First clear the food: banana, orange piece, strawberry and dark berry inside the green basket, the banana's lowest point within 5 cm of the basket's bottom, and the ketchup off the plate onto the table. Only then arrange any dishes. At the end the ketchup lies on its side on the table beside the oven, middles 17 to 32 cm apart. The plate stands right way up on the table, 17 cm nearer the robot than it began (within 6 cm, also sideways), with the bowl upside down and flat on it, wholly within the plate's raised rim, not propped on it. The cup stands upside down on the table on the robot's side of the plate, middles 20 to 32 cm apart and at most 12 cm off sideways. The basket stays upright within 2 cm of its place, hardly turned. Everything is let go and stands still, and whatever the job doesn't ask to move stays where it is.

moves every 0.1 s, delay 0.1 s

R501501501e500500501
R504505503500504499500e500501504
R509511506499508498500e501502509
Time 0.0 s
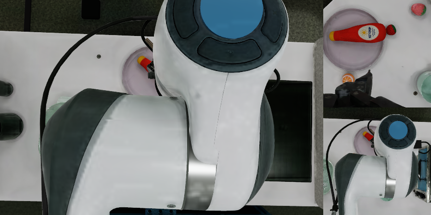C587 R511628263505600499573496432083e503544145

R515519510499514497500e502504515
R523527515499519495500e503506521
R529534519499523493500e504508526
R534540521499526492500e504511531
R536544522500529491500e505513535
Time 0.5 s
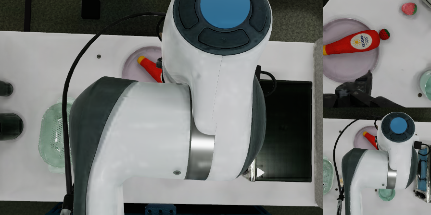C587 R517638267509599496556491418083e504546151

R539547523500532491500e506516537
R541550523501534490500e507518540
R543553523501535489500e507521542
R544556522502536488500e508524543
R543558521503536488500e508526543
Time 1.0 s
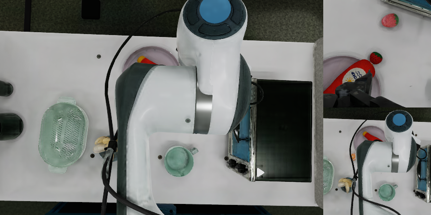C587 R531659272518598490516487402083e507551163

R543559519503536487500e509528542
R542559516504535487500e509530540
R541559514505534487500e510531538
R539558512505532488500e510531535
R536556509506530488500e509531533
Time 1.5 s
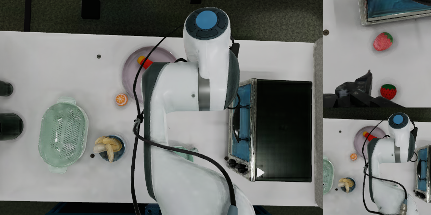C587 R545683275527595483471491405083e510561177

R534552508506528488500e509530530
R531548507506525489500e508529526
R527542505506522490500e507527523
R524536505505519491500e506524519
R521529504505516492500e506520516
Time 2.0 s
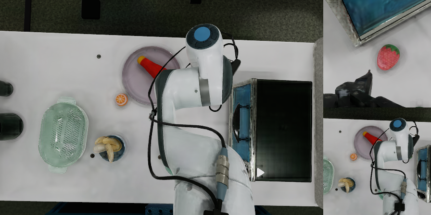C587 R555703274532592479442502418083e512570186

R517522505504513494500e505516512
R513513506504509495500e503512508
R510505506503505496500e502507505
R508500507502503497500
R506497506502502498500
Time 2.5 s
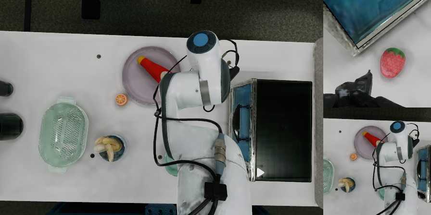C587 R558710274534592478434506425083e514574189

R506497506
R506497505
R505498504
R505498504
R503499503
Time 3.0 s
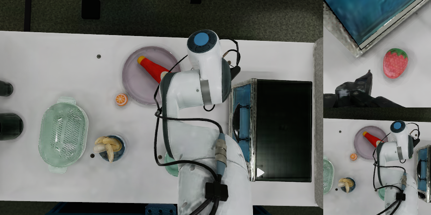C587 R559709275534591479434508426083e514575189

R501500502
hold
hold
hold
hold
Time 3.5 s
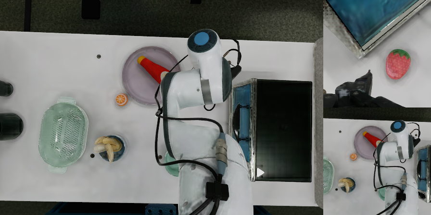C587 R560709275535591479433508426083e514575189

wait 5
R505514495499500500495
R510527491499500500495
R511529491500500500495
R513536490
R512535489
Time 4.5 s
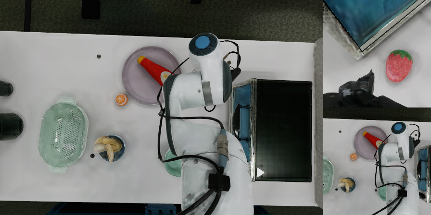C587 R562716274535591479433508426078e515578191

R511531489
R508521491
R508516492
R507512493
R507511493
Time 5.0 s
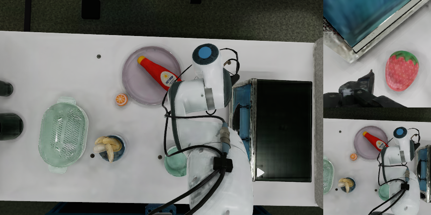C587 R565726272534592479433508426078e518583193

R507511493
R507511493
R507510493
R507509494
R506508494
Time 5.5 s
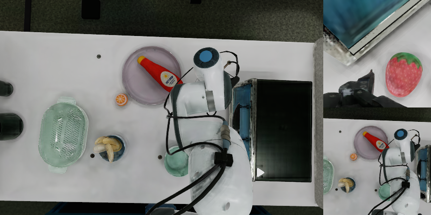C587 R566730271534592479433508426078e518584194

R506507495
R505504496
R504502496
R504500497
R503499497
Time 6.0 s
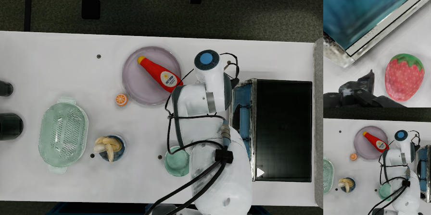C587 R567732270534592479433507426078e519586195

R503499497
R504499497
R503499497
R501499497
R499499497
R498498498
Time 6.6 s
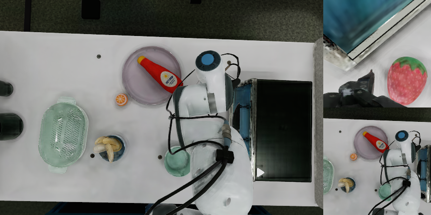C587 R568732270534592479433508426078e519586195

R498498499
R499497499
R499497499
R500498499
R500498499
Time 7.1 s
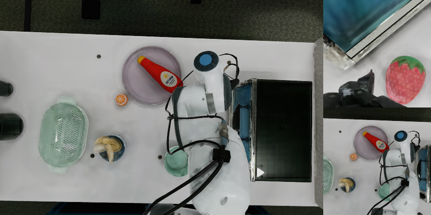C587 R568732270535591479434508426078e518585195

R500498499
R499498499
R499498499
R499498499
hold
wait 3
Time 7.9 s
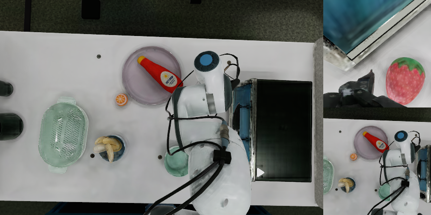C587 R568731270535591479434508426078e518585195

hold
R499501500500500500460
R499501500500500500460
R499501500500500500460
R500501500500500500460
R500501500500500500460
